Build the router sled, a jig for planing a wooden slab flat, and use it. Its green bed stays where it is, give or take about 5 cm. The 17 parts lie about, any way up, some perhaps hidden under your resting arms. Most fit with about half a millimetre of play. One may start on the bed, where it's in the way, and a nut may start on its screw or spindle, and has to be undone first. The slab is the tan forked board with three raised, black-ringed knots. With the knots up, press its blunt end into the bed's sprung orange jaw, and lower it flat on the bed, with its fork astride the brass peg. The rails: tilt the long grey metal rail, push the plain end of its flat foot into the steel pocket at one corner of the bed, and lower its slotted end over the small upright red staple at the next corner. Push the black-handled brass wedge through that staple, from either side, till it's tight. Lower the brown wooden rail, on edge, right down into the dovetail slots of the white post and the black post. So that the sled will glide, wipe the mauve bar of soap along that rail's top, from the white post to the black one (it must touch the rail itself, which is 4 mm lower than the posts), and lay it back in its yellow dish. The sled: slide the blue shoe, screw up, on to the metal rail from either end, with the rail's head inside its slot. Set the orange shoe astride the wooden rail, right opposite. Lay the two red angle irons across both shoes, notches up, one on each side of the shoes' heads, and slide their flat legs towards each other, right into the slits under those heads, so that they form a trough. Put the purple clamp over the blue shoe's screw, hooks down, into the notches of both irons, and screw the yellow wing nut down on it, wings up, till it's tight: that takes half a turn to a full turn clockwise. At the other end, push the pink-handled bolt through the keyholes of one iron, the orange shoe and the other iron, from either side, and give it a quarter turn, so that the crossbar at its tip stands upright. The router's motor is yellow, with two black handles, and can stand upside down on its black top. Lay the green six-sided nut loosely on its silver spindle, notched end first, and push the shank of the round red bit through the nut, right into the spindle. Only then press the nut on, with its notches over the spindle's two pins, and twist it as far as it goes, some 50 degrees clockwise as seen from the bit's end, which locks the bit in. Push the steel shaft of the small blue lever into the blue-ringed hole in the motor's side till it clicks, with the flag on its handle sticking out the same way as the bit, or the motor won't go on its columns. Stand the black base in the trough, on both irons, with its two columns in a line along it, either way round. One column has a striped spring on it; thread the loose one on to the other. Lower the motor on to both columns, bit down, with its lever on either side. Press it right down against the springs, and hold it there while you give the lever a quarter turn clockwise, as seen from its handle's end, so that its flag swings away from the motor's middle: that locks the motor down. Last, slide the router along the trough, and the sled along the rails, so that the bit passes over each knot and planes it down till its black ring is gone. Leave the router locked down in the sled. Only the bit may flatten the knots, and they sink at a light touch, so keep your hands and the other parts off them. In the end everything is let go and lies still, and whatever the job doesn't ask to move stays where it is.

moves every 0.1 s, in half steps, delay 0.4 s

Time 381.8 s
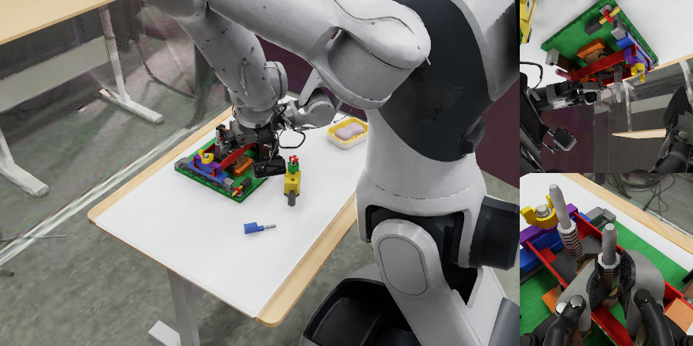C539 R479694527405526485484500599018e575610562 L492671475489593535404499471108e473546416

R498500499500500500526
R498500499500500500526
R500500500500500500522
R500500500500500500506
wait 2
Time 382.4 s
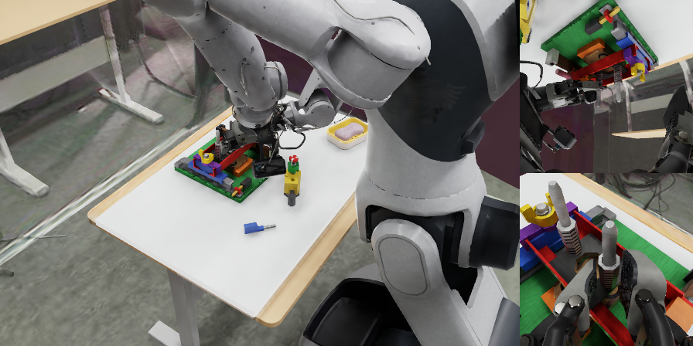C539 R479695527405526485484500599029e575611562 L492671475489593535404499471108e473546416

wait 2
R520494503
R533490507
R538490512
R522494510
R519496507
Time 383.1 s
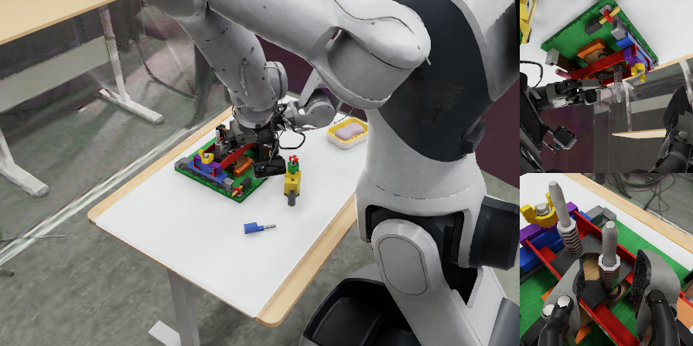C539 R479694527405526485484500599042e576611562 L492671475489593535404499471108e473546416

R519494505
R521496508
R517496507
R515496506
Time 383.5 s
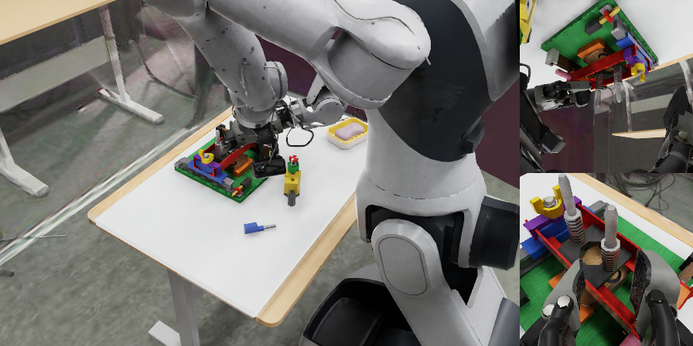C539 R485693528405526485484500599042e579609565 L492671475489593535404499471108e473546416

R515496506
R515496506
R513498505
R507498504
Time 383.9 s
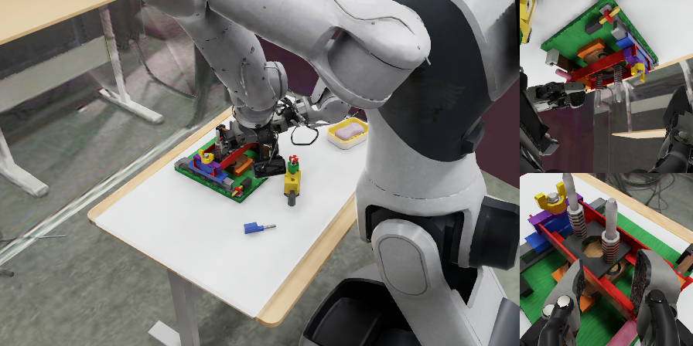C539 R488692528405526485484500599042e581608566 L492671475489593535404499471108e473546416

R503500505
R501500504
R501500504
R501500502
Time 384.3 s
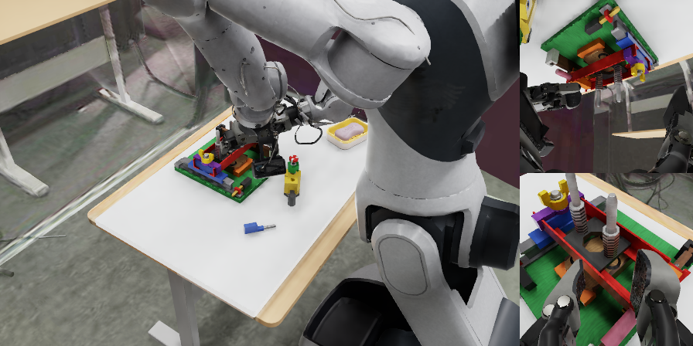C539 R490691529405526485484500599042e582607567 L492671475489593535404499471108e473546416

R501500502
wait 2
R513494491500484500527 L501520490492494492460
R525486477500470500527 L499540479482486483460
R528490480500466500518 L498552477479482478460
R528494480500464500500 L499552479481482476476
R529500483502464501500 L500552477482482475488
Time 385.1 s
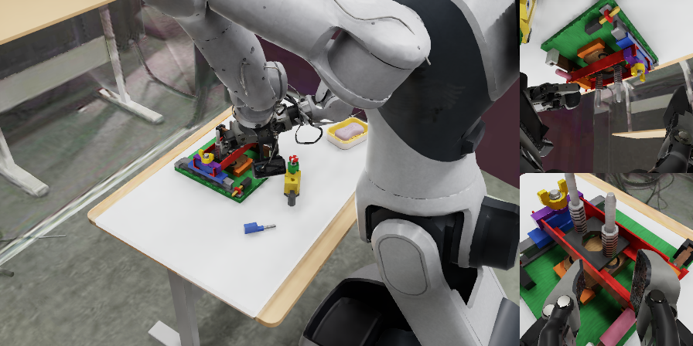C539 R491691528405526482482500598047e582606568 L492672475490594534404500471103e473547416

R527504482502464501500 L499550479482484475500
R526506478500464500500e496498499 L499550479484484473500
R526508480502464501500e495502497 L499552479487482472500
R525506482500466500500 L498554475489482472500
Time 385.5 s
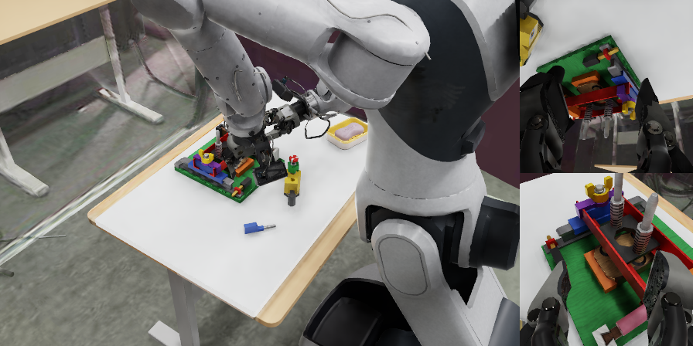C539 R497689523412525459458501591069e582602570 L492681470503598520410511459057e471553418

R528508479500464500500 L496554474491482473500
R527508476502462501500 L497554472491480471500
R526508478502464501500 L497554472493480471500
R526506478500464500500 L498554475495480472500
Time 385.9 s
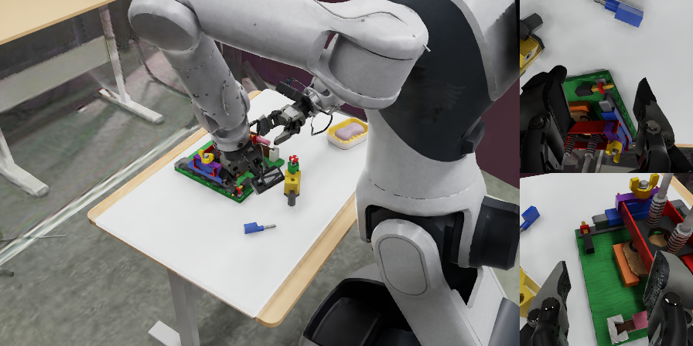C539 R504690518426525437435501576069e580601569 L493691466521597511418523447055e470561419

R529508477500462500500 L500552475497478470500
R527510474502462501500 L500534485481452478500
R527510474501464498500e477518477 L498514493460428485500
R529510475501464498500e479522476 L503498505458422487500
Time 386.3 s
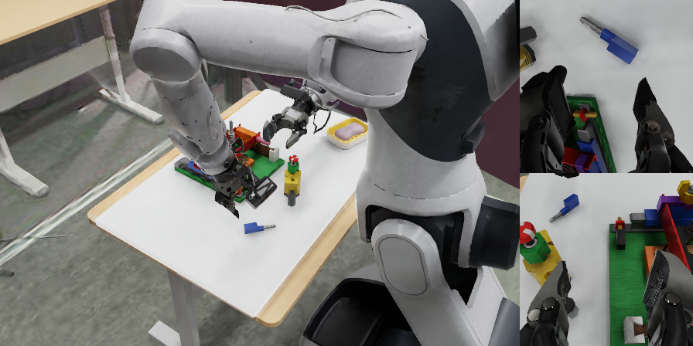C539 R510691513445525420418501557069e575601566 L493701461540591510432536436055e468572417

R525510476499466502500 L501500502459424489500e500518469
R513506483499478502500 L501500502477454494500e500516475
R507514487500486500500 L505498505487472495500
R511518490501488498500 L503500503487474495500
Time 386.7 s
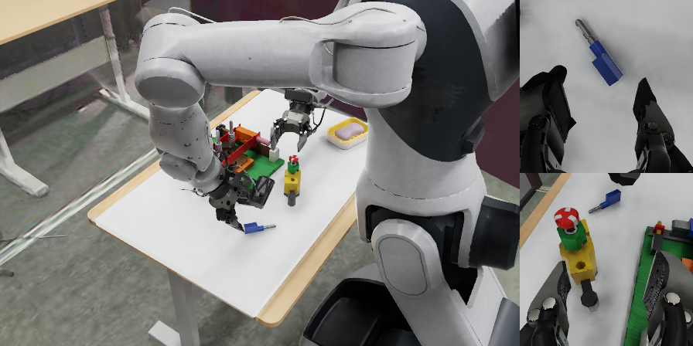C539 R517693508469525408405501533069e570604562 L493707458548587511469529410055e468581414

R511520488501488498500 L502502501487476495500
R509518490500490500500e502526486 L500502500488480497500
R506516491500492500500e505526487 L499500502490482497500
R502510492498494499500 L500500500490484497500
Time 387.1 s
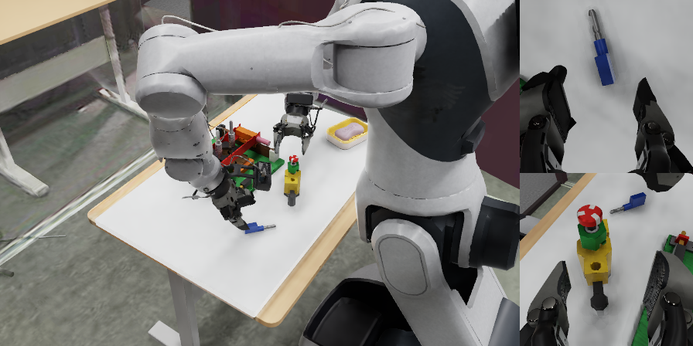C539 R520694505482525405402500518069e567607558 L493707458548587512502512401055e468583410

R503512495500492500500 L500500500490484497500
R504512493500492500500 L499500502492484498500
R503508495 L499500502496490499500
R501504496
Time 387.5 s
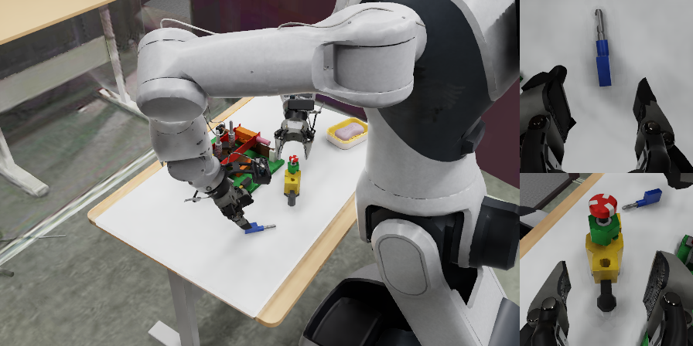C539 R522698504489525404401501511069e566612555 L493707458549587511516504401055e468584409

hold
hold
hold
hold
